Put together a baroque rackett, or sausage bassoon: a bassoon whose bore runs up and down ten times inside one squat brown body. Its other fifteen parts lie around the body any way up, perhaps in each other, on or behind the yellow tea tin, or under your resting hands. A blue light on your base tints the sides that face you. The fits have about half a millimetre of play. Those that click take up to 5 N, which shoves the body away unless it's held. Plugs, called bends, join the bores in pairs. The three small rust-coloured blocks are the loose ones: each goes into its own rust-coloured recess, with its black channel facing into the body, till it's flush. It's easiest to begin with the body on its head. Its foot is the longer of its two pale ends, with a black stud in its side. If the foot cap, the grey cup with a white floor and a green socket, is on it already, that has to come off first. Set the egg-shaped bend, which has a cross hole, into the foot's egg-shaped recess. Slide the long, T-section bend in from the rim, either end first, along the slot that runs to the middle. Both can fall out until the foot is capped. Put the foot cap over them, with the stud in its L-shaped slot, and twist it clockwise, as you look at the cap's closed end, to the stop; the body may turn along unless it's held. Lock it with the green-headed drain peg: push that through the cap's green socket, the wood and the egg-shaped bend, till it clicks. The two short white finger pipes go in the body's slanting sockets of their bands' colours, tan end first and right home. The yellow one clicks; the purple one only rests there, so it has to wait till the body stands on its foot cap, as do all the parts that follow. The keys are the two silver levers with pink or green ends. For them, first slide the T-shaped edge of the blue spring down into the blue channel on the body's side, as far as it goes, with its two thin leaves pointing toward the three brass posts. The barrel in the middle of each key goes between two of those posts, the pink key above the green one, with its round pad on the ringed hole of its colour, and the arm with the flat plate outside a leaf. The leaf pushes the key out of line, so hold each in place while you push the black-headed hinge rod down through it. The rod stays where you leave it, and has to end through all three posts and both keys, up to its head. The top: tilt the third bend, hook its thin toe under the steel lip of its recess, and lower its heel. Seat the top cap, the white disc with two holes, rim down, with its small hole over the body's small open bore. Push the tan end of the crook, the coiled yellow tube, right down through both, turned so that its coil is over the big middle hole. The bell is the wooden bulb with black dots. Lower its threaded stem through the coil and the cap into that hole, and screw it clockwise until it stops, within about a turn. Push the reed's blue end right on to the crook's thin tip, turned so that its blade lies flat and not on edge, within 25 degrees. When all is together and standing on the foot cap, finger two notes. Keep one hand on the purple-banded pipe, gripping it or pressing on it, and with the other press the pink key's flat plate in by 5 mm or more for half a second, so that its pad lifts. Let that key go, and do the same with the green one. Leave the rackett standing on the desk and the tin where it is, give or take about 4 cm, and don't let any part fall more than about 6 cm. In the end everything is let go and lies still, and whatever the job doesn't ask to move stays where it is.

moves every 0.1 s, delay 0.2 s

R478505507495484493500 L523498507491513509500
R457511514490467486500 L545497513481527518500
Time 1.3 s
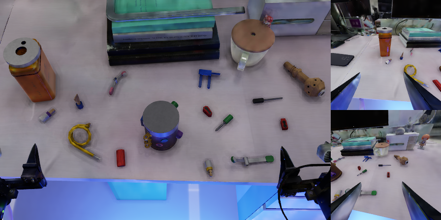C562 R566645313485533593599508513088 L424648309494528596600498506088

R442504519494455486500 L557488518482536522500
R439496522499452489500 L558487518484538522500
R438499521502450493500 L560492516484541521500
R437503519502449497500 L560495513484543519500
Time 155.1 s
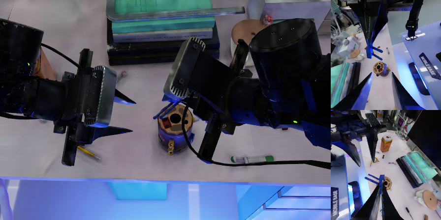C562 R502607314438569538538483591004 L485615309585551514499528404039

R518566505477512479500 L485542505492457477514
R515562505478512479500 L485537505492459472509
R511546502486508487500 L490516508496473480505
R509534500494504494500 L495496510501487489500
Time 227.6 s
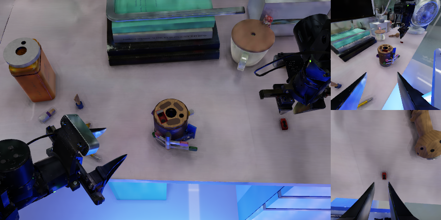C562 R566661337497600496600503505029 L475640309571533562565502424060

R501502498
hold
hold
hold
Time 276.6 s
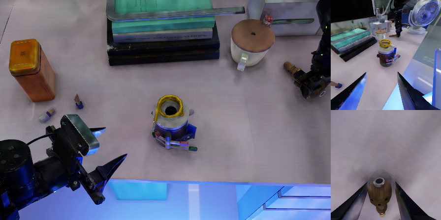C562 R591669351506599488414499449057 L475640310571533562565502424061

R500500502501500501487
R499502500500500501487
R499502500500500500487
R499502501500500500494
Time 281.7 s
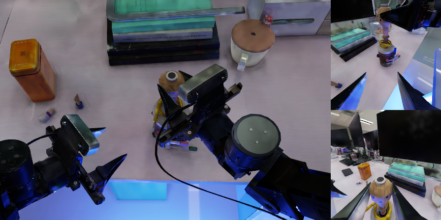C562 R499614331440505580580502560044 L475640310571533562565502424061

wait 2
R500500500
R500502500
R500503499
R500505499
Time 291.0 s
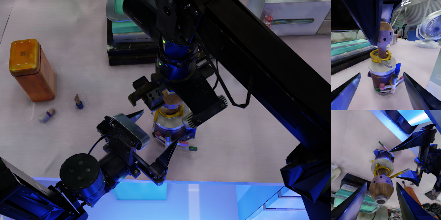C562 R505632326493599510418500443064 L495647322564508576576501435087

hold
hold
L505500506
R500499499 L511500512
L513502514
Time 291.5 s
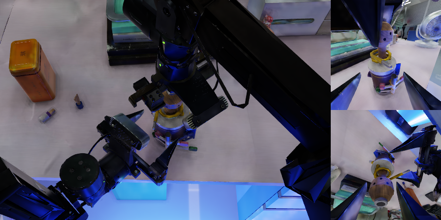C562 R505633326494599509418500443064 L496647322564508576576501435087

L512504512
L509504509
L508503507
L506502504
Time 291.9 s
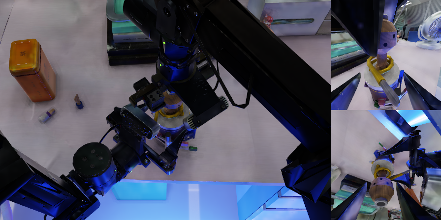C562 R505633326494599509418500443064 L500647327564507577577501436087

L505502502
R500500500500500501473 L503502500500501500460
R500500500500500501473 L502502499500501500460
R500500500500500500485 L500500499500501500460
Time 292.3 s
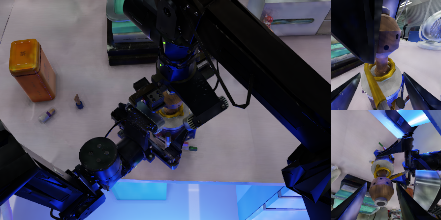C562 R505633326494599509418500443058 L502648329564508577577501436080

R500500500500500500493 L500500500500501500460
R500500500500500500493 L500501499500501500460
R500501501500500500493
hold
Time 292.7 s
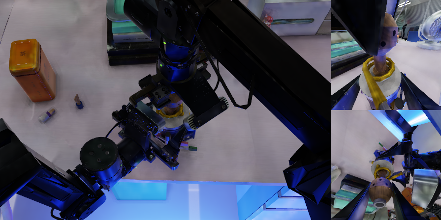C562 R505632326493599509418500443044 L502648329564507576576501435074

hold
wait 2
R500501500498521501490
R500501500497542503490
R500501500496555504490
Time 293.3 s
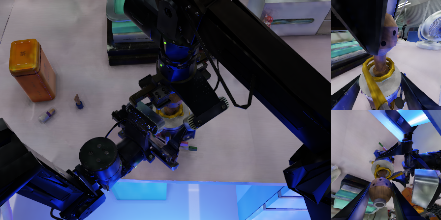C562 R505632326493599509416499445044 L502648329565507576576501435074

R499501500496558504490
R499500500496559504490
R498501500496559504490
R497501500496559505490
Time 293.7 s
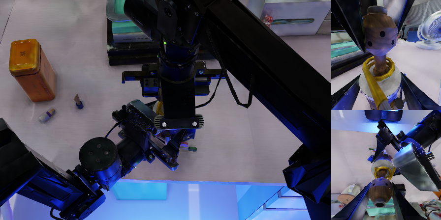C562 R504633325497600509400496505044 L502648329565507575576501435074

R497501500497560505490
R496502500497561506490 L499501501
R495502501497561506490 L499501501
R494502502497560507490 L499502501
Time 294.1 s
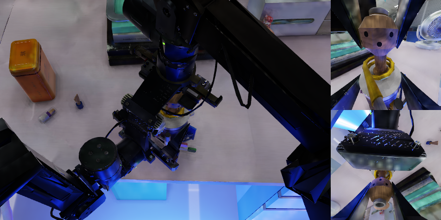C562 R503632325501600508428495569044 L502648329566506575575502434074

R494502502497560507490 L499502501
R494502503497560507490 L499502501
R495502504497561506490 L499502501
R495502504498561505490 L499502501
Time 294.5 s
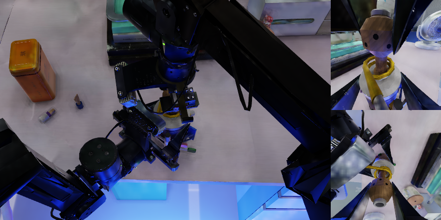C562 R501632326501600504492496600044 L503647329566506575575502434074

R496502503498561505490
R498501503498560505490
R498500502497560504490
R499500501497560504490
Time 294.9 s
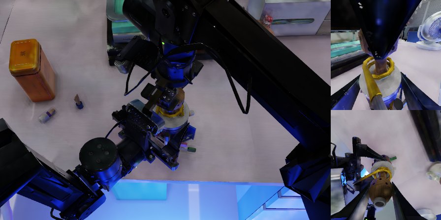C562 R500633328498600501561500579044 L502648329565507576576500435074

R499500501497560504490
R499500501497559505490
R499500500497560505490
R498500501497560505490
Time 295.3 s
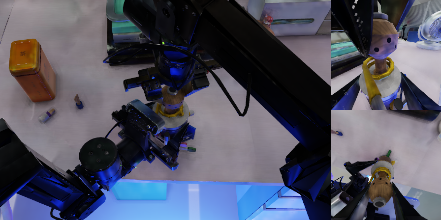C562 R501633331496600500598504519044 L502648329565507576576501435074

R498500501497560505490
R497500500497560506490
R496500501497561506490
R495500501497561506490
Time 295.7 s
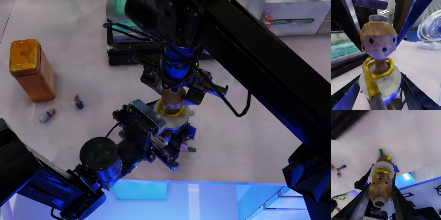C562 R504634331494600502586506450044 L503648329565507575575502434074

R495500502497561507490
R495500502497561507490
R496500503498561506490
R497500503498562505490
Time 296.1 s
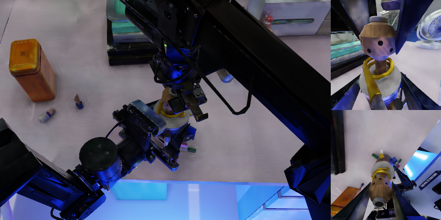C562 R506634329493600504531506405044 L502648329566507575575503434074

R498500502497562505490
R500500502498542503490
R499499502500525502490 L498499503
R499499502500513502490 L498499503501497501490
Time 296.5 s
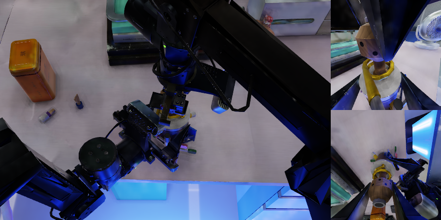C562 R506634327492599506468503405045 L503648328567507574574501433074

R500499502501510501490 L498499503501497501490
R500499502501508501490 L498500503
R499499503500508501490 L498500503
R499499503500506501490 L498499502
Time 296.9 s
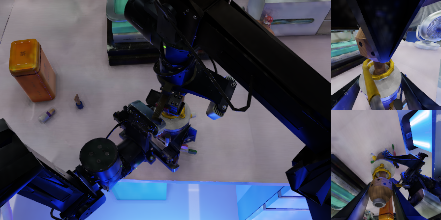C562 R506635327492599507458503409045 L503648328566507575575500434074

R499499502501505501490 L498499502
R499499501501503501490 L498500502
R499499502 L498500502
R499499502 L498500502
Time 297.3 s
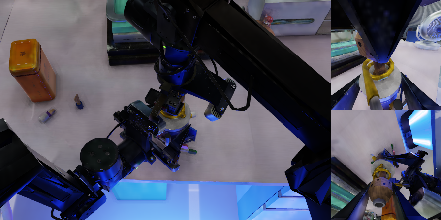C562 R506635327492599507454502411045 L503648328566507575575500434074

L498500502
L498499502
L498500501
hold
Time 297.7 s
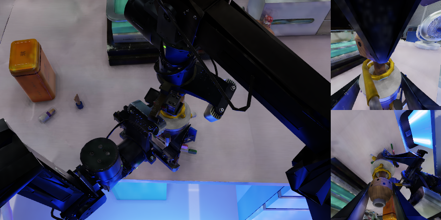C562 R506634327492599507453503412045 L503648329566507575575501434074

hold
hold
hold
hold
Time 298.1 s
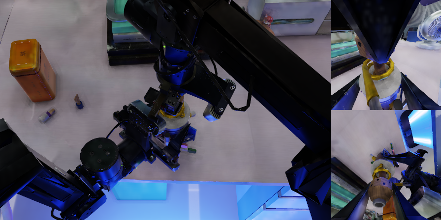C562 R506634327492599507452503412045 L503648329565507575576501435074

hold
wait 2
R501500500500500500526
R501500500500500500526
R502501497499496499518 L503499498
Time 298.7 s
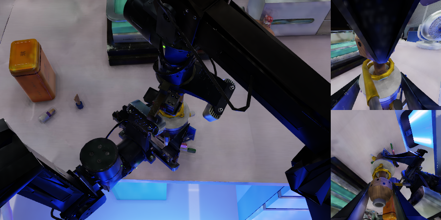C562 R505634327491599508451503413049 L502648329564507576577501436074

R502502494498495498500 L506499495500505501490
R502502494498495498500 L506499495500505501490
R502502496498497499500 L506500495500504501490
R501501498 L506500495500504500490
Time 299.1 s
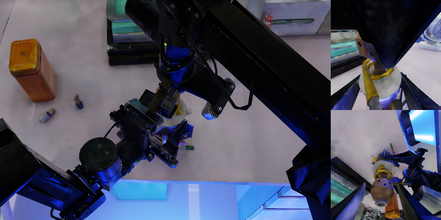C562 R505634328491599509450503413070 L501648330562507578578501438074

L505500496500503500490
L504500497500503500490
L504500497
L504500497
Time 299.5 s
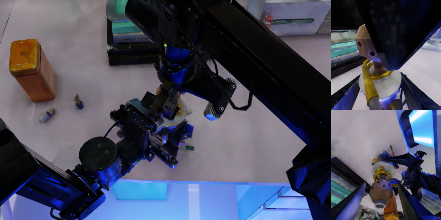C562 R506634328492599508452503412070 L501648330563508578578501437074

L503500497
L503500497
L503500497
L503500497
L503500497
L502500498
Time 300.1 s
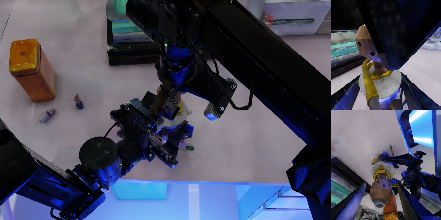C562 R506634327491599508452503412070 L501648330563508577577502437074

L502500498
hold
hold
hold
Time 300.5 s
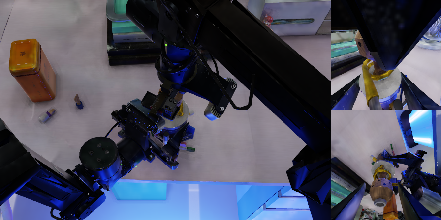C562 R506634327491599508452503412070 L502648329564508576576502435074

hold
R499492500505500504500 L500500501500500500515
R499484501510500509500 L500499500500500500515
R497475502514500513500 L499499500500500500513
R495473504515500514500 L495495503502497498500
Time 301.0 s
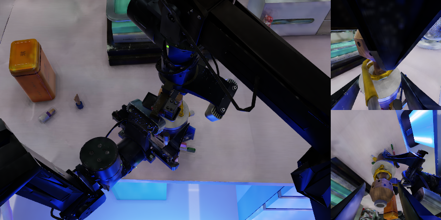C562 R506634327489599510452504412070 L503649329565509575575501434080

R495475504515500513500 L489493498502497498500
R495476503514500513500 L484491492503497498500
R501482501514483508500 L479490488503496497500
R507488499515466503500 L477488486503496497500
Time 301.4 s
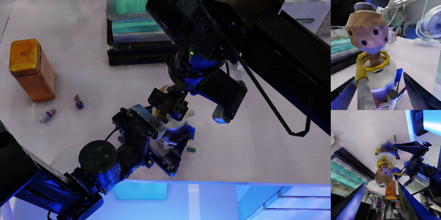C562 R506625328474593526451511414070 L501651326567512573574501433087

R510494498518457498500 L473485485500496501500
R510494498520455497500 L470483485497497506500
R507494498522454497500 L465487490490498516492
R507496498524454497500 L461494495484499524492
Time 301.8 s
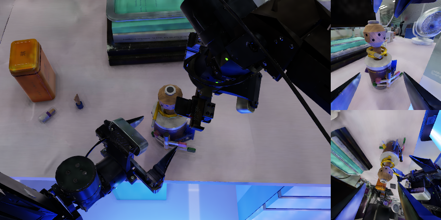C562 R509622328461587529486525404070 L494647317568513573573501432087

R506497498527455497500 L462507507480496535487
R505497499528455498500 L464516516478493543491
R504498500530456497500 L461518525477494546487
R503499500532457497500 L457516530476495545491
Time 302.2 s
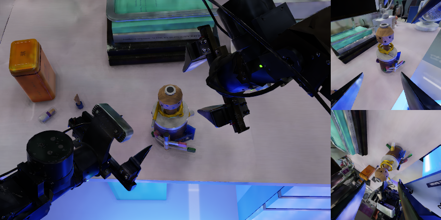C562 R512622328448582526538549421070 L483642316559546567571510430074

R502500500534458497500 L456515531474499543487
R501500501536459497500 L456512531472502542491
R499501502538460497500 L455510530469505539487
R499501502539460497500 L455508528467507536491
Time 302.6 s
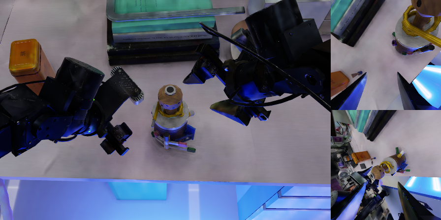C562 R513622327438575524570566472070 L471646327522587544563521426058

R498502502541461496500 L456508525467508531487
R497503502542463496500 L459508522468508526491
R496504502544464496500 L464511522480506517489
R495504503545465496500 L468515523492503509493
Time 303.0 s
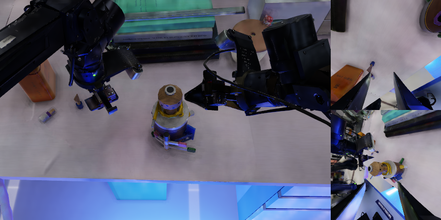C562 R512624326431568524571560536070 L459649340487599502550509414042

R494505503546466496500 L479506517500502505500
R493506503547467496500 L488500510502502503500
R491505504532479498500 L494497505502502503500
R489503505516490501500 L494497505502501503500
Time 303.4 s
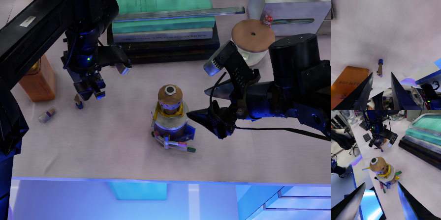C562 R511628325424560525547524585070 L451654346478597489547501412034

R488505505506497502500 L493497505502500503500
R488507504503498502500 L493498504502500503500
R488508504 L493499503
R489508505 L495500502
